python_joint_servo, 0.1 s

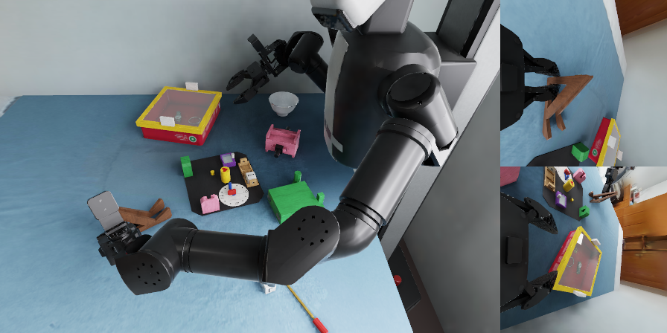R joints 18 -8 -27 -154 17 69 59, 384 -328 114, 80 23 -56, 30 -95 3, 92. L joints 122 136 123 -62 43 20 -40, 668 225 48, 52 -64 -56, -78 -63 -1, 19. Camera 315 703 724, -1 -73 -68, -100 1 0
right.servo_j([0.317, -0.135, -0.474, -2.691, 0.296, 1.211, 1.032])
right.gripper.move(0.092)
left.servo_j([2.136, 2.372, 2.144, -1.081, 0.746, 0.348, -0.706])
left.gripper.move(0.019)

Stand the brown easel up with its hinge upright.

left.servo_j([2.145, 2.373, 2.150, -1.069, 0.753, 0.330, -0.715])
left.gripper.move(0.000)
